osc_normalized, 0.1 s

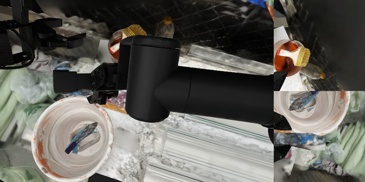R 333 203 233, -3 50 -86, 91 37 18, 31. L 521 311 271, 76 -33 -56, -33 -94 10, 108. Camera 208 12 766, 29 8 -95, 27 -96 0

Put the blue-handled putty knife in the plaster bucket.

[-0.223, -0.020, 0.035, -0.009, -0.052, 0.254, 0.62, 0.000, 0.000, 0.000, 0.000, 0.000, 0.000, -1.00]
